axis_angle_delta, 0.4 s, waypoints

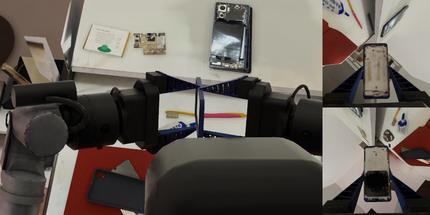R 383 -49 226, 40 85 -35, -71 5 -70, 76. L 396 -29 214, 30 -88 -36, 70 -5 71, 76. Camera -43 40 1071, 46 -1 -89, -3 -100 0

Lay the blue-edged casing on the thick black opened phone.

right position: 0.0 0.0 0.0; rotation: 0.42 0.36 -0.83 0.1; gripper: 6.0
left position: -0.1 -0.1 0.0; rotation: -0.11 -0.25 -0.96 0.6; gripper: 9.8
